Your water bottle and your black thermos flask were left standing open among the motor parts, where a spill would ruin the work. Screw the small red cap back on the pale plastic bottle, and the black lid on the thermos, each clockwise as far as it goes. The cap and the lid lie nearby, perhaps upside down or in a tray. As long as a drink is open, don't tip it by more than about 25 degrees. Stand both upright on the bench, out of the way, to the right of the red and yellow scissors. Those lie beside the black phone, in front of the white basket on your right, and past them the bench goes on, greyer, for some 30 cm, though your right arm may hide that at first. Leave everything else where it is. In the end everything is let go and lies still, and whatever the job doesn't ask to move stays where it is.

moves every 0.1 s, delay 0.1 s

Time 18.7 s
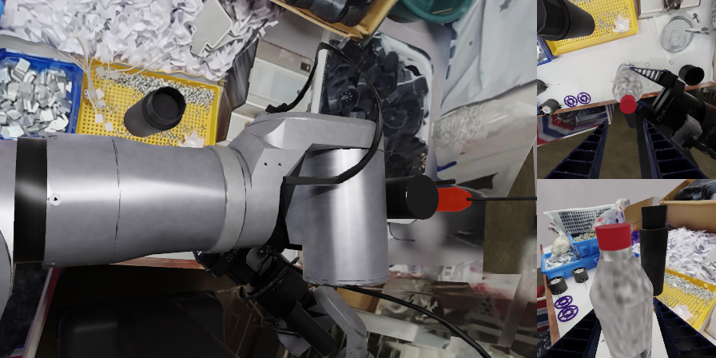C565 R546674247428511568569504572061e631627153 L546641246500600501597500477046e483564239

R517470492501503502490 L491476502502458500500
R532468488502507502490 L489478502501456500500
R545470484502510501490 L489478502501456500500
R555476480501513501490 L489480503500457499500
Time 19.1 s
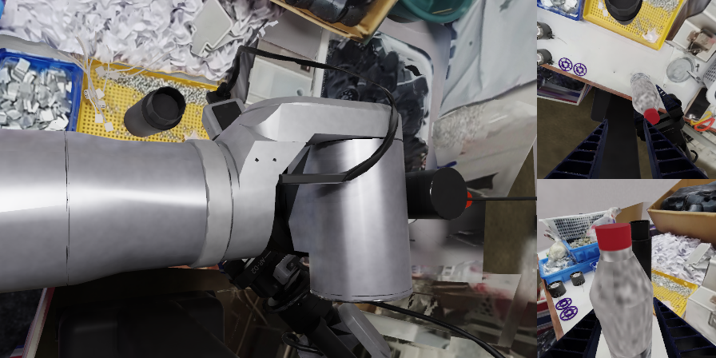C565 R557666243433511574574505567061e635620143 L541631247498600502591501540046e478558237

R558476479501514501490 L490481502500457497500
R560482478501515500490 L491486502497461490508
R561485478502515501490 L494491501496467484508
R562491478502515501490 L493498500494470478514e445517472
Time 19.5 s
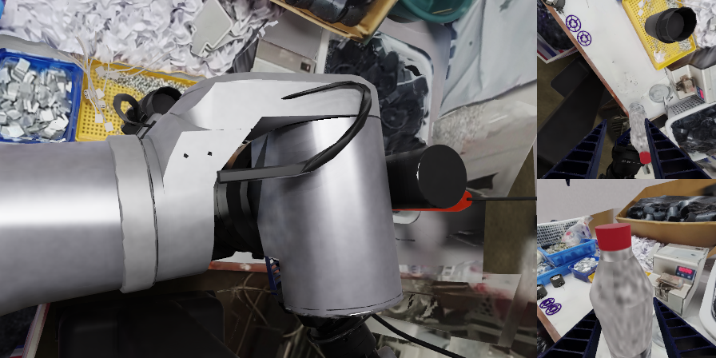C565 R586659233453510587588505547061e632605123 L537624248511599500545495589053e464556229

R563495478501515500490 L495500499494473473511e439521461
R564498481501515499490 L492502499493473472515
R564498484501514499490 L493502499494473472510
R565499489501513500490 L493503499494475474513
